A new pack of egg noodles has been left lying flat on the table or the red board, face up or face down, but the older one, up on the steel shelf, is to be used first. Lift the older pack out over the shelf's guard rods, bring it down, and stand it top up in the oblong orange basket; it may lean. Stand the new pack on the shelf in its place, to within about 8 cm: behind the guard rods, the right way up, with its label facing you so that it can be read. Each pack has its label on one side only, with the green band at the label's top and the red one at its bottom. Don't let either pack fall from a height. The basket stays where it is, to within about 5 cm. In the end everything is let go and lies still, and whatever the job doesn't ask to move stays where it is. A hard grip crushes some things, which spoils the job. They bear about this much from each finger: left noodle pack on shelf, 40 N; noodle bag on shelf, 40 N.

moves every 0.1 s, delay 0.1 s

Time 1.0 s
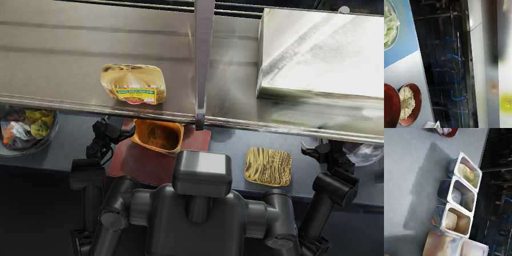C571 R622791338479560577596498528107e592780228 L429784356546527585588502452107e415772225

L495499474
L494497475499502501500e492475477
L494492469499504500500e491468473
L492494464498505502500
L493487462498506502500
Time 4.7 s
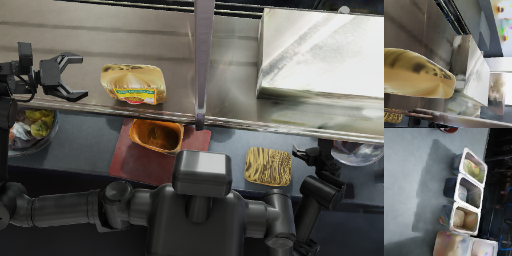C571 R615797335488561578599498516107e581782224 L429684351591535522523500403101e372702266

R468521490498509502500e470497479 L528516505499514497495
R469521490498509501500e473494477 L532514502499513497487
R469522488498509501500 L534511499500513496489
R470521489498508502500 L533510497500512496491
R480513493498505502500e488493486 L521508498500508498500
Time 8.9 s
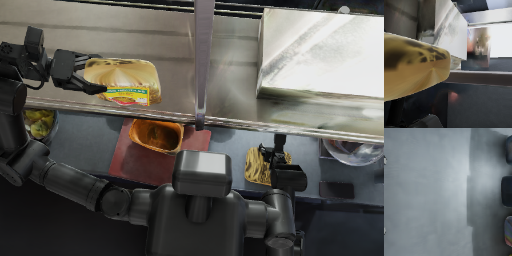C571 R589837340505577563600500492067e581783226 L447664335596528495495498400059e378707293

R493503488499495500500e517489488 L493497475
R492502486499493500500 L495497467
R490503483499492500500 L493497462
R493503488499494500500 L495497476
R492503485499493500500 L496507479
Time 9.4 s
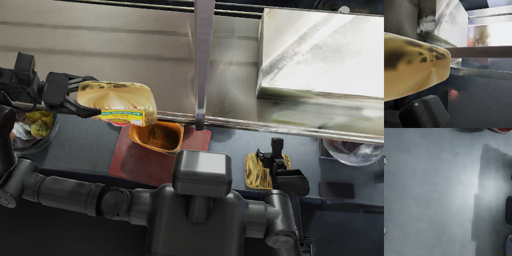C571 R585838334499577564600500502067e588777219 L444664322596528496496499400059e373706277

R490502481499491500500 L496518475
R491503482499492500500 L494517482
R493504484499493500500 L496523493499499500490
R493503483499493500500 L499530497
R493503481498492500500 L499535497500501499490
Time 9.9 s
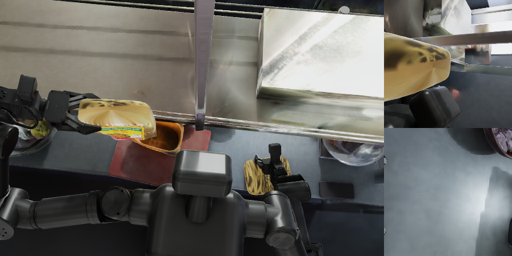C571 R582837329491577563599499515067e593772214 L443673315596528496496499400059e372707259

R495503487498495500500 L499521497
R496503487499495500500 L499521497
R495502485499493500500 L499527498502501500490
R495503481499492500500 L499534498e503514482
R497503486499495500500 L500522497e502511490
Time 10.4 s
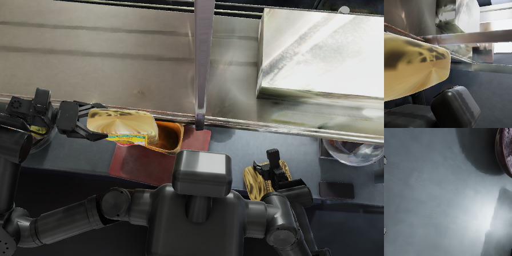C571 R579837322483577562596499527067e597765210 L443691315596529495495499400059e373711246

R499490492501497499500 L500521497501502498490
R500475497503496497500 L500527498
R500467500505495496500 L500534498
R500478500503497497500e500492493 L500521498
R501486495504497497500e498490489 L500521498500501499490
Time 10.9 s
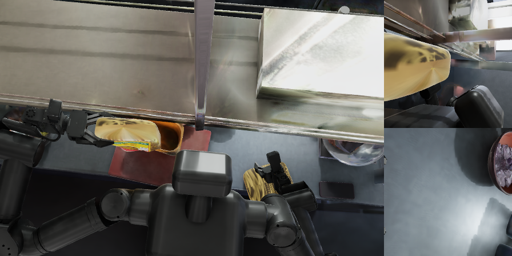C571 R579829320482575564594494533067e600760206 L443704315596528493493499400059e375715240

R501487492506495496500 L499528499
R501487488506494495500 L500534498500502499490
R501492491504496497500 L500521498
R501497489504496497506 L500521499
R503499486506495495506 L499529500
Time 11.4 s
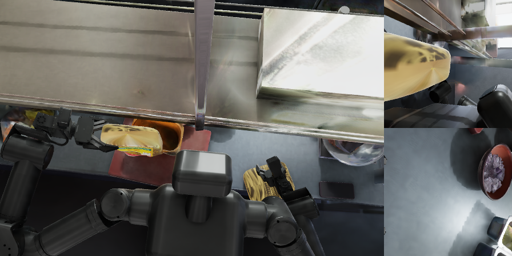C571 R579822317482569570591484539067e601752200 L443718315596528491491499400059e376718237

R504502481506494495505 L500534499500501499490e502511497
R503503485504496497500 L501522499e501510499
R503503486504496496505 L501520499
R503500486506495495505 L500527500502501499490
R505502482506494494500 L500533500
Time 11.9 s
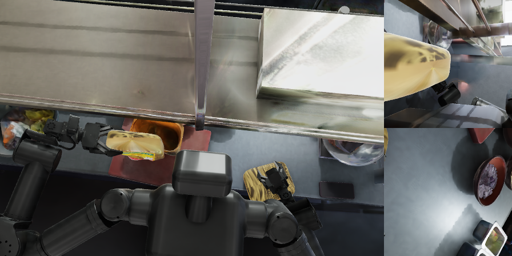C571 R580821312480562576585472545074e600744195 L443733314595529490490499401059e377721235

R504502487504496496500 L499522501
R504502487504496496505 L500522501500501499490
R504499486507495495505 L500529501
R505502482507495495500 L500534501500502499490
R504503487504497497500 L500522501
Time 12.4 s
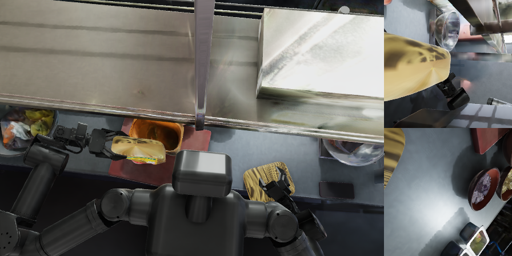C571 R582820305477554581577459549079e600739192 L443749314595529489488500401059e376723237

R504502488504496496505 L500522501e499509507
R504499487507495495500 L500529502e499510508
R506500484507494494500 L500533503500501498490
R505501489504496496500 L500521502
R505501488505496495500e497500498 L500521506
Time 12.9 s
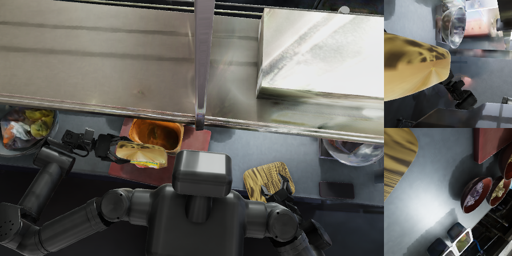C571 R583820298474546585569447550084e600736191 L444765314595528486486498401059e375726243

R504499484508494494500e496501498 L501527510502501500490
R506501484507495494500 L501528510
R506500483508494494508 L502523518501503499490
R506498481510492493508 L503521526501504499490
R506501485507494494506 L503515523501504500490
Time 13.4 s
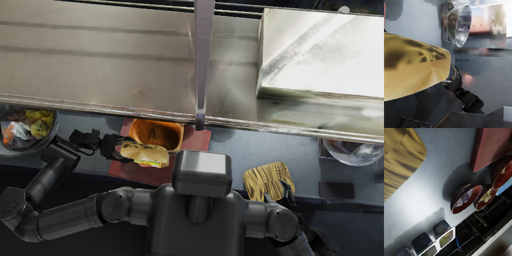C571 R584819290467536588556432548090e599737191 L444778320595527483483499401059e373727257

R506500488507495495507 L503509526501504500490
R505498487508494494505 L504505533501504500490e502488556
R506500486508494494500 L505505535501505501490
R506499487508494494506 L505503535501505500490
R505499487508494494505 L505502537501505500490
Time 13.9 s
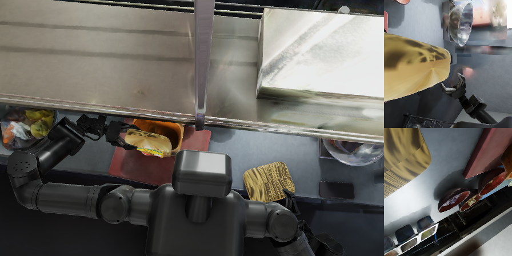C571 R586818283461528588545422544096e600738192 L446781333594527478477499403059e373723280

R506499487508494494500 L506503538501505501490
R504500491505497496500 L505502524501504501490
R504500492505497496505 L505501525501504500490e518497534
R503500489507495495505 L504500532501504500490e523501538
R505501488508494494500 L507501538501505501490
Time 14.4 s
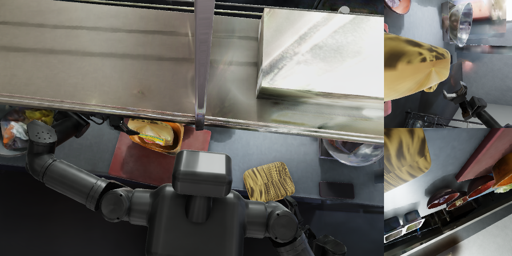C571 R587818277455521587534414538102e600740193 L448783348592527472471499404059e381720302

R504501493505496496500 L506500526501503500490
R504507494507495495500 L504500512
R504513490511492492500 L501499503
R505522493513491491500 L501496503
R504528497513490491500 L501496503
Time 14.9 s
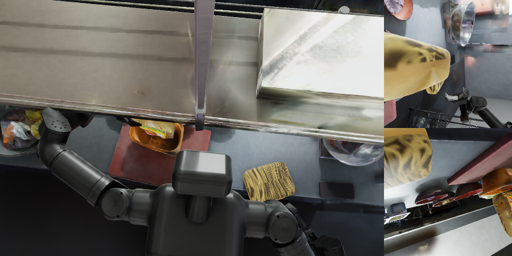C571 R589823270445512583517405525104e602745197 L449784356591528469468498405059e388721311

R503530500512491492500 L501496503
R502526501510492494500 L501496503
R501522502508494495500 L501497502
R501513503504497497500 L500498502
R500511502504498497500 L500498501
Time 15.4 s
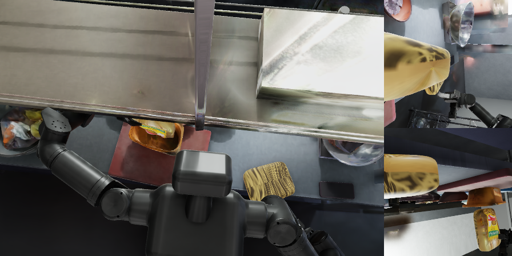C571 R590834269436506577505401512104e604755205 L449783356591528469468499405059e388721311

R501511500504497497500
R501511501504497497500
R501509502504497498500
R500507501503498498500
R500506502502499498500
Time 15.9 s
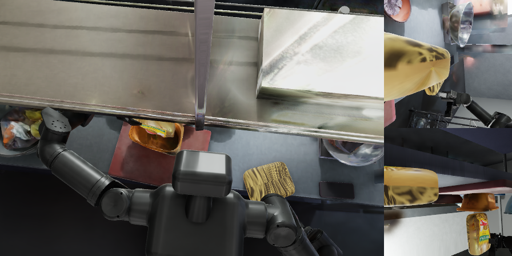C571 R590838269433504574500400505104e604759209 L449783356591528469468500405059e388721311

R500506501502499499500
R500506501502499499500e505503508
R500506501502499498500e505502508
R500505499
R500503500
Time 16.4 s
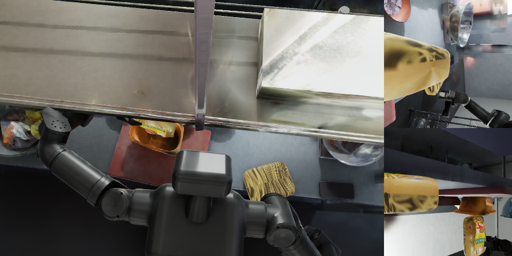C571 R590841269431503572498400502104e605761212 L449783356591528469468500405059e388721311

hold
hold
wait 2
R491501508 L499515497500499500490
R483502515501499500500 L498529495500498500490
R482500516 L499533492499498500490
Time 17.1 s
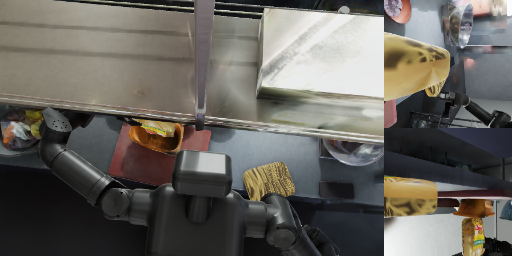C571 R588842271431503572497400502104e605762212 L449787356592528471469501405059e389724312

R483500516501500501495 L500533495
R484500516500500501495 L500532497
R485500515500500501495 L501531497
R500500500 L500500500500500500490
R500500500 L500500500500500500490
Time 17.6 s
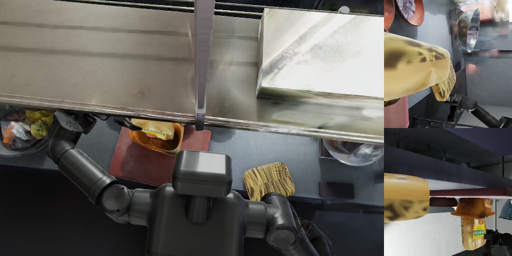C571 R582842277430502572498400501099e603763212 L447799355592528474473501404059e392731314

R499502501 L504492501
R498499503 L503494501
hold
hold
hold
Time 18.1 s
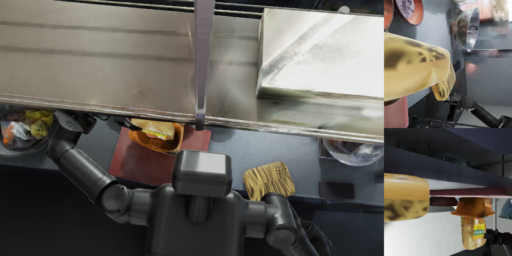C571 R582842277430502572498400501099e603763212 L447797356592527474472502404059e391732312

Le493508489
Le487516479
Le486523473
Le489526472
L494507495e490530468
L488514490496500505490e490528469
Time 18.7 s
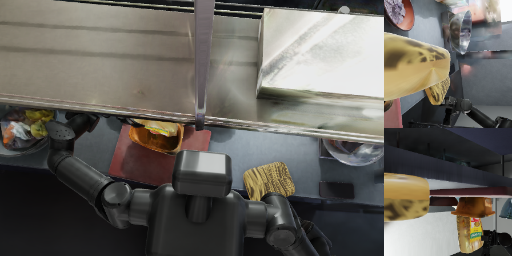C571 R582842277430502572498400501099e603763212 L451793358593524474471507404059e388738307

L485515491496499505490e491522473
L483514493497498506490e492515477
L482514493496498506490
L483514493496498506490
L485514493497499507490
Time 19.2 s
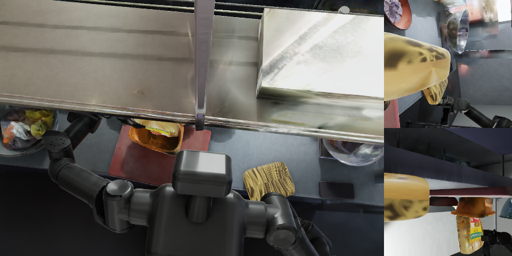C571 R582842277430502572498400501099e603763212 L451793357594522474472506404059e387743302

L485514494497499507490
L485513494497500507490
L485513494497500507490
L490508497498499504490
L494504498
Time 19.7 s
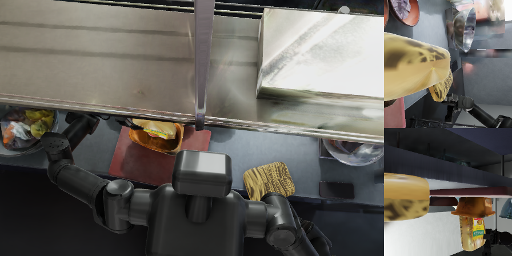C571 R582842277430502572498400501099e603763212 L448796356593526474472503404059e387743301

L497503498
L498501499
hold
hold
hold
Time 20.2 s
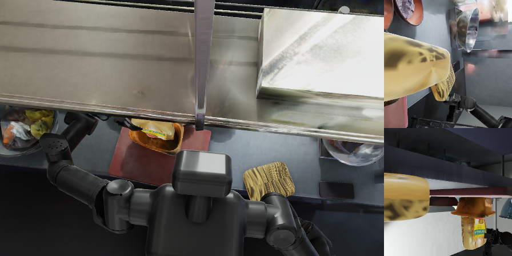C571 R582842277430502572498400501099e603764212 L447797356593527474472502404059e386744300

hold
R495500505 L502509497499501501490
R492500508 L503517495
R493500508 L504516495498501501490
R493500508500500500492 L503514496
R492500508500500500492 L502512498
R493499507501500500494 L502512498
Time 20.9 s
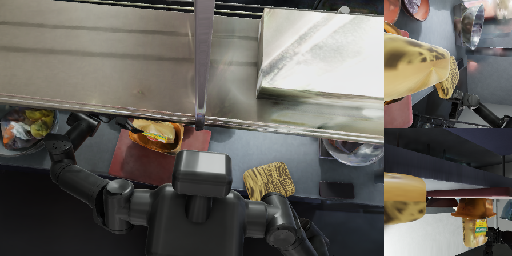C571 R578843281430503572498400502094e602764212 L448803354592528472471500404059e388746301

R496499505 L501509498
R496500505 L501506499
R496500505 L501505499
R496500505 L501504500
R496500505 L501504500
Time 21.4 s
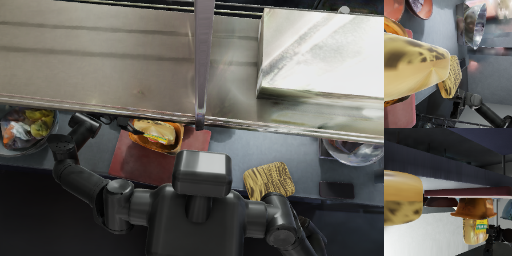C571 R576843283431503572497400501092e601765212 L448806354592528472471499404059e390749302

R496500505 L501504500
R495499505 L501504500
R497499503 L501503500
R498499501500500500492e504498502 L501502500
R499500500500500500492
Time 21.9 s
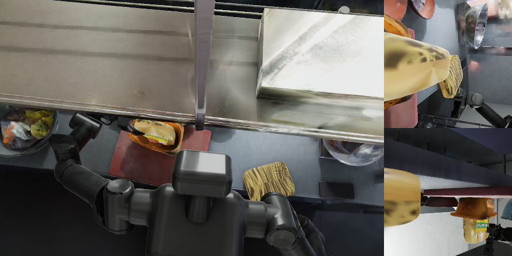C571 R575842285431502572498400501091e601765212 L448808354592528472471499404059e391750302

R499501499500499500484
R500501499500500500484
R501500500500500500484
R501500500500500500484
R500500500500500500484
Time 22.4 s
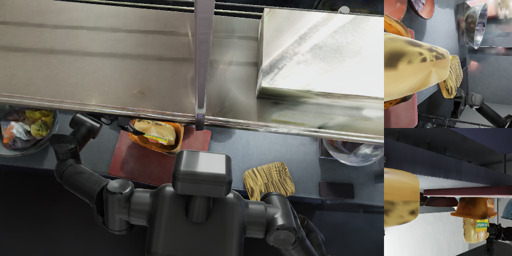C571 R574842284431502572498400501066e601765213 L448808354592528472471500404059e391750302

R500500500500500500484
R500500500500500500484
R500500500500500500484
R500500500500500500484
R500500500500500500484
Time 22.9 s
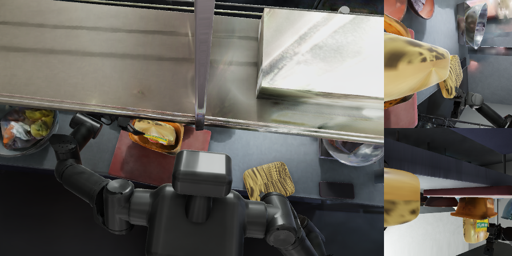C571 R574842284431503572498400501056e601765213 L448808354592528472471500404059e391750302

R500500500500500500492
R500500500500500500492
R500500500500500500492
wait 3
L500501500
L500503500
L500502500500500500534
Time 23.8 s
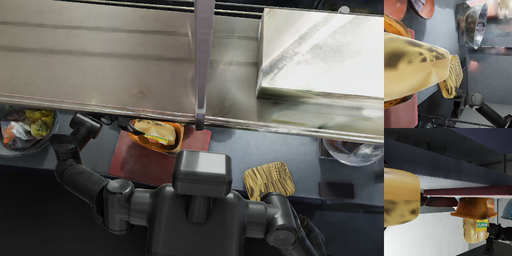C571 R574842284431503572498400501055e601765213 L448808354592528472471500404059e391750302

L500502500500500500534
L499501500500500500526
L498500500500500500508
L494480502
L490461503
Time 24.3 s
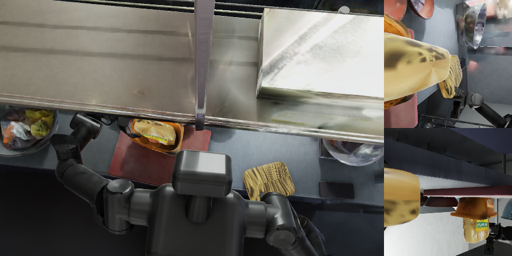C571 R574842284431503572498400501055e601765213 L448806353592527471470499405092e390748301

L486449506
L487448506
L494458493501498497500
L500466481501496494500
L505481470499495492507
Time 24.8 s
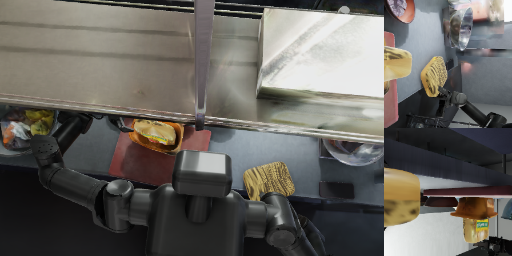C571 R574842284431503572498400501055e601765213 L445786353593524474473501404092e381737295

L508490465498494491507
L508496466498495492505
L508496466498495492506
L508494467498494492500
L507496468497495493500
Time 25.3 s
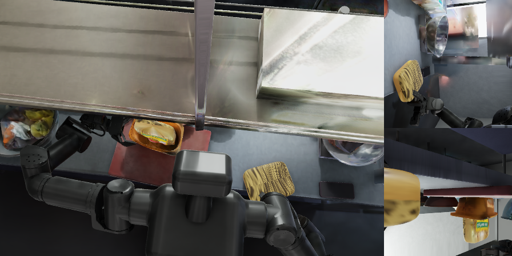C571 R574842284431503572498400501055e601765213 L449779338598508484483504402100e375731285

L504498480498498496500
L504499484498498497500
L504497485499497496500
L503499483499498497500
L503499486499498497500
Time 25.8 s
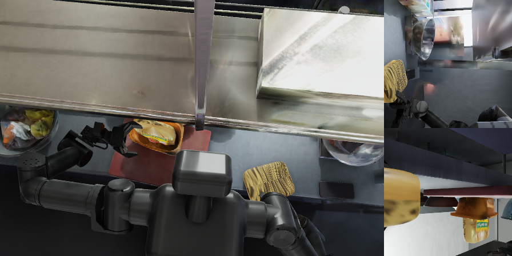C571 R574842284431503572498400501055e601765213 L452777328599499489489504401102e374728280

L502499489
L502500491499499498500
L502499492
L502499492499498498500
L502499492
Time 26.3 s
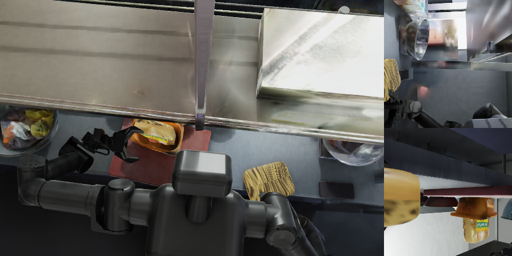C571 R574842284431503572498400501055e601765213 L454776324599494492492504400102e373728279

L501500493
L500500497
hold
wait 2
R498481506499499501490
R496463511
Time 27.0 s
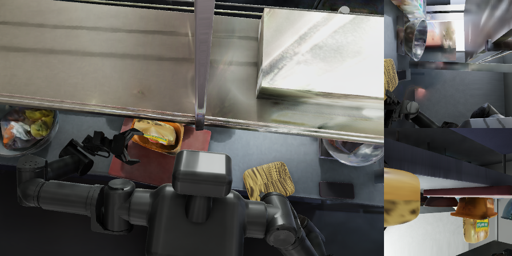C571 R574841285431503572498400503055e603763212 L454776322600494492493503400102e373728278

R484454516495496503490
R471458517489493506490
R464460520488492508490
R463463521488492508490
R462464520488492508490e513495511
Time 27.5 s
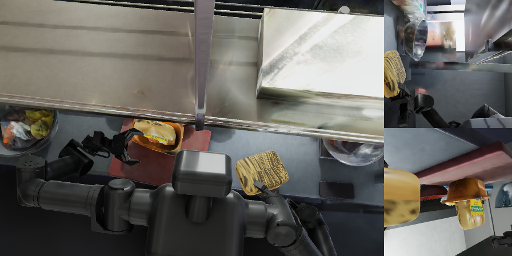C571 R561821295424509564507403522055e608755210 L454776322600494492493503400102e373727278

R463464521489491507490e515497515
R463466519488491508490
R463466518488492508490
R463468516488492508490
R464469515488492508490
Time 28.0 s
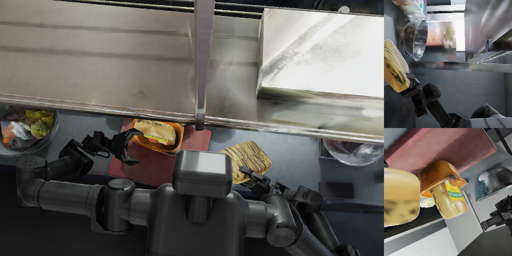C571 R543805305415512551515412546055e614755218 L454776322600494492493503400102e373727278

R465471513488491508490
R465471512487491509490
R465472511487492509490
R465472509487492508490
R466473507487492509490
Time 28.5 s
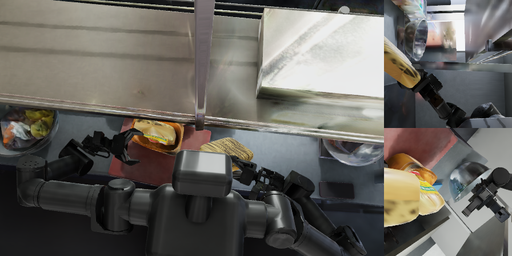C571 R526792311407511536519430569055e618758229 L454776322600494492493503400102e373727278

R467473507487492509490
R468474507486493509490
R468473506487493509490
R468474506487493509490
R468473507487493509490
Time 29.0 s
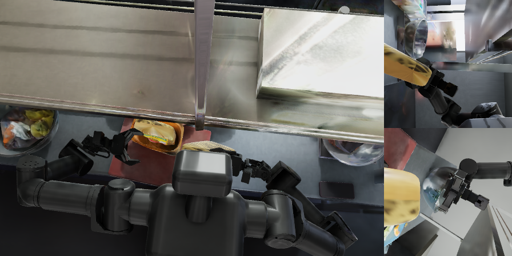C571 R512782314403506524518452586055e615764236 L454776322600494492493503400102e373727278

R468473506487493509490
R469473506487493510490e478524515
R469473506487493510490e475524516
R469472507487493509490
R469472507487493509490
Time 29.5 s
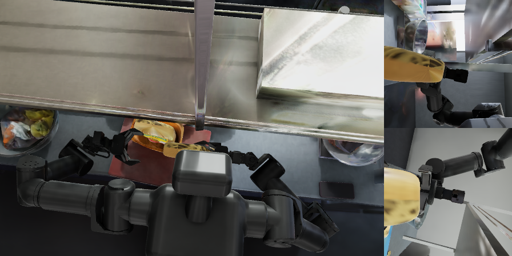C571 R497772317401496512512480597055e606775244 L454776322600494492493503400102e373727278

R469472506487493509490
R481482503493496506490
R493490501500499503490
R499496500
R499497500
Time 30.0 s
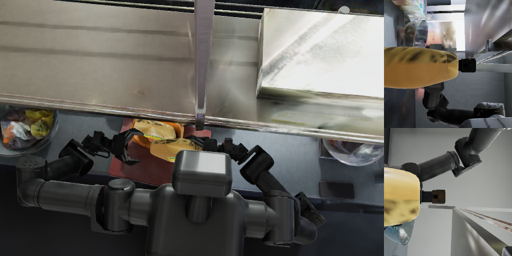C571 R488764319401488506507496600055e599780251 L454776322600494492493503400102e373727278

R500497500
R500497500
hold
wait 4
L515501498500500499500
L529502497499500498500
